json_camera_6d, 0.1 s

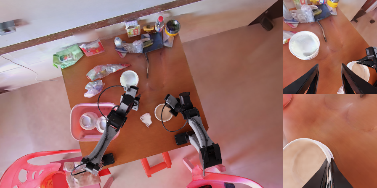R 165 72 1387, -60 -11 80, 51 -82 27, 6. L -33 6 1225, 37 -50 78, 92 30 -24, 44. Camera 1461, -1 -7 -100
{"right": {"position": [0.165, 0.072, 1.387], "rotation": [-0.623, -0.565, -0.542, 0.506, -0.819, 0.271], "gripper": 0.006}, "left": {"position": [-0.033, 0.006, 1.225], "rotation": [0.110, -0.815, -0.570, 0.923, 0.296, -0.244], "gripper": 0.044}}

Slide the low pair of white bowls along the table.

{"right": {"position": [0.168, 0.055, 1.386], "rotation": [-0.623, -0.559, -0.547, 0.505, -0.822, 0.264], "gripper": 0.002}, "left": {"position": [-0.033, 0.006, 1.225], "rotation": [0.110, -0.814, -0.571, 0.923, 0.296, -0.245], "gripper": 0.043}}
